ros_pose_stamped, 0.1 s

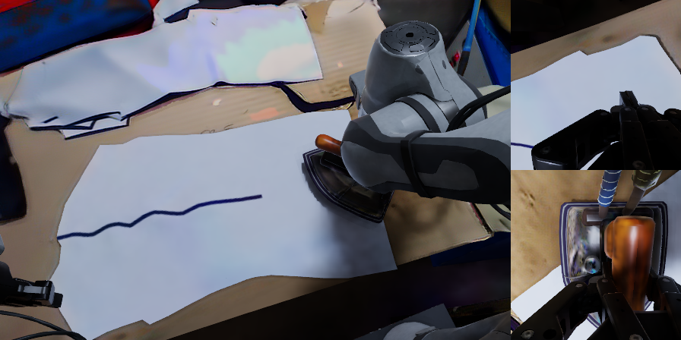R 360 -298 127, -10 -9 -99, -67 74 1, 32. L 306 311 162, -17 -31 -94, 30 89 -35, 0. Camera 135 23 857, 37 -13 -92, -34 -94 0
right_pose: {position: {x: 0.3604, y: -0.2980, z: 0.1272}, orientation: {x: 0.357, y: -0.932, z: 0.022, w: 0.065}}
right_gripper: {position: 0.0317}
left_pose: {position: {x: 0.3058, y: 0.3110, z: 0.1619}, orientation: {x: -0.166, y: -0.970, z: 0.170, w: 0.057}}
left_gripper: {position: 0.0000}

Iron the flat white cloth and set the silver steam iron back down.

right_pose: {position: {x: 0.3718, y: -0.3554, z: 0.1333}, orientation: {x: 0.324, y: -0.943, z: 0.023, w: 0.067}}
right_gripper: {position: 0.0000}
left_pose: {position: {x: 0.3048, y: 0.3106, z: 0.1605}, orientation: {x: -0.165, y: -0.970, z: 0.168, w: 0.058}}
